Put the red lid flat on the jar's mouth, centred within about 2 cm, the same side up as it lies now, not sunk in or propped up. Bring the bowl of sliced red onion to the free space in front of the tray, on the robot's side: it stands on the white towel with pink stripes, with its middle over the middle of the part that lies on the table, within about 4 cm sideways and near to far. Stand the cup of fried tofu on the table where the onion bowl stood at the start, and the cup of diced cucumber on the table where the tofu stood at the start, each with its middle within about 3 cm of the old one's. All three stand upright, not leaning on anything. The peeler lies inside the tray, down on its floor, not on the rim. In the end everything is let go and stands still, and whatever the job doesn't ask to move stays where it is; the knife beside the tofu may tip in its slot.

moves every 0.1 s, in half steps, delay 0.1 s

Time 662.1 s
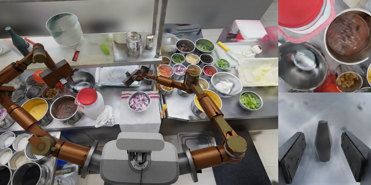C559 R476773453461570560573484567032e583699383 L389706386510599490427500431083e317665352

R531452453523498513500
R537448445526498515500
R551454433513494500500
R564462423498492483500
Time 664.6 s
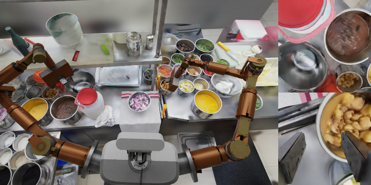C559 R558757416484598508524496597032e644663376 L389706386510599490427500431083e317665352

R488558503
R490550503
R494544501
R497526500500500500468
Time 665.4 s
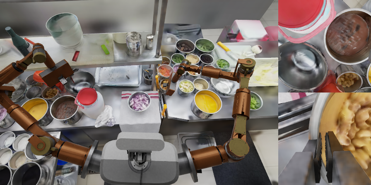C559 R556770416484598508525496597002e640669379 L389706386510599490427500431083e317665352

hold
hold
hold
R503488490
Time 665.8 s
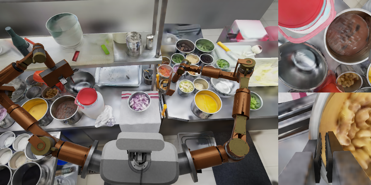C559 R556769416485598508525496597002e641669379 L389706386510599490427500431083e317665352

R505478481
R508478476
R510480477
R505488486
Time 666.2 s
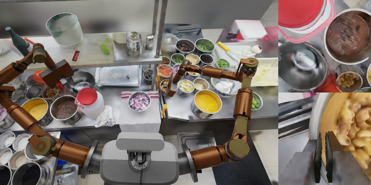C559 R557766411484598508524496597003e643667378 L389706386510599490427500431083e317665352

R502496497
hold
hold
hold
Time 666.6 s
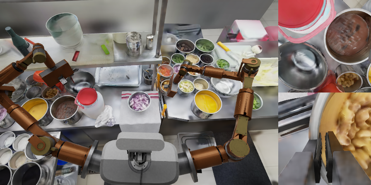C559 R557766411484598508524496597003e643665377 L389706386510599490427500431083e317665352

hold
R497500488500520500498
R496500476500540500498
R493498467500552500498
R491498463500562500498
R494500465500564500498
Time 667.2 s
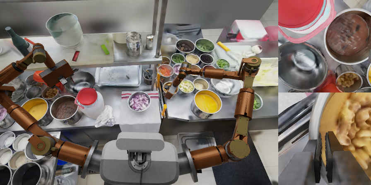C559 R557765404489599513561497579003e641662377 L389706386510599490427500431083e317665352

R500498470500562500498
R502498474500562500498
R504500475500564500498
R507500478501564498498
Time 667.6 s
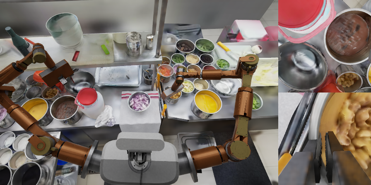C559 R557765399495599516591498540003e637658378 L389706386510599490427500431083e317665352

R510498480501564498498e472478504
R512500481500562500498e475480503
R511500483500560500498
R508508483500538500498
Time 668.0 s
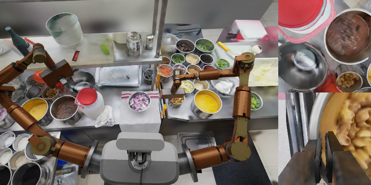C559 R560765395504599517600497493002e632656379 L389706386510599490427500431083e317665352

R507516485500516500498
R507524485
R508528483
R503516490
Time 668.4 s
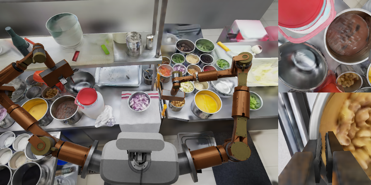C559 R561769391505598517599498486003e631656379 L389706386510599490427500431083e317665352

R502504497
R500500500500500500528
R500498500500500500528
R500500500500500500514
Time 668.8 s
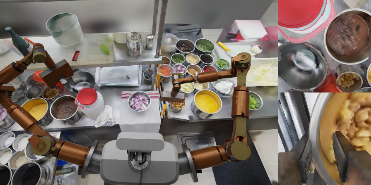C559 R561770391505598517599497486030e631657379 L389706386510599490427500431083e317665352

hold
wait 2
R499472494
R497446490
R512442517500492500500
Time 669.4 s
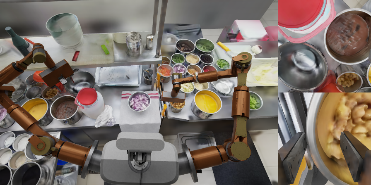C559 R561763390505599516599497488030e634654378 L389706386510599490427500431083e317665352

R531450542501486498500
R552466570500478500500
R567478590500472500500
R575480599502474501500
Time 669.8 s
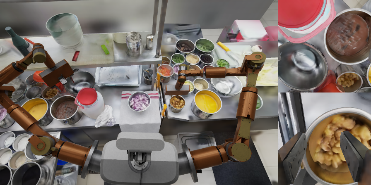C559 R570756404503598518600496504030e642651373 L389706386510599490427500431083e317665352

R573482592500472500500
R556486571500480500500
R538490549499488502500
R520496523500494500500
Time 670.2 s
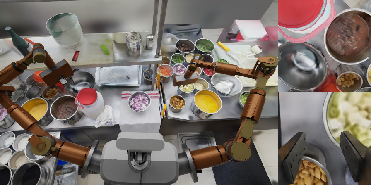C559 R582753419500598517598496520030e652653369 L389706386510599490427500431083e317665352

R505500506
hold
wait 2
R501522506
R500546513
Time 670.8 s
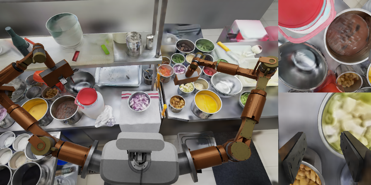C559 R583756421499598518598497520030e652655370 L389706386510599490427500431083e317665352

R500554513
R500554510
R500548507
R500542507
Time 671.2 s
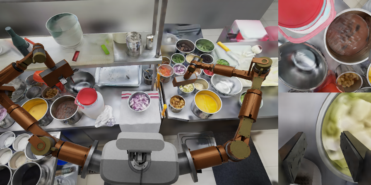C559 R583765423500598518598497520030e651659372 L389706386510599490427500431083e317665352

R500524503500500500470
R500508500500500500470
R500502500500500500489
hold
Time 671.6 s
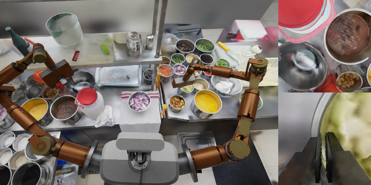C559 R583769423500598518598497520003e650661373 L389706386510599490427500431083e317665352

hold
hold
R493486502
R486474502
R479474501
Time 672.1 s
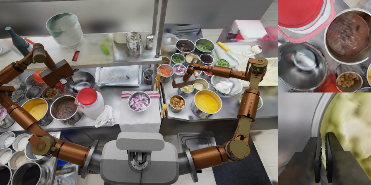C559 R582766423500598517598496520003e649661373 L389706386510599490427500431083e317665352

R475478503
R484488501
R494496501
hold
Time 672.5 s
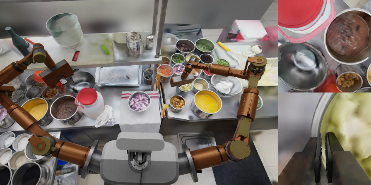C559 R578764423500598517598496521003e647660374 L389706386510599490427500431083e317665352

hold
hold
R482500491500480500498
R464500485500460500498
R452500481499446502498
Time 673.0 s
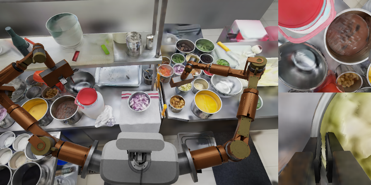C559 R576764422498598517594496534003e646660375 L389706386510599490427500431083e317665352

R444500477499438502498
R444500477500436500498
R447500480500436500498
R453500482500438500498
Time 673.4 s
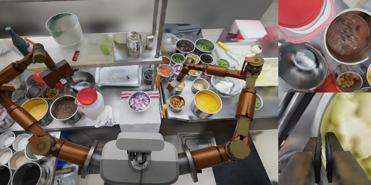C559 R563764417489599513562497578003e643663376 L389706386510599490427500431083e317665352

R458502485500440500498
R469510491500462500498
R478518496499482502498
R483524499500494500498
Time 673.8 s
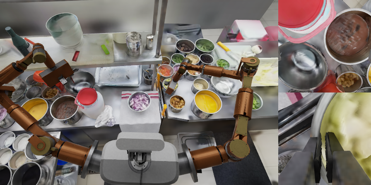C559 R557765416486598510542496591003e641665378 L389706386510599490427500431083e317665352

R484526501
R488516499
R497504500
R500500500500500500528
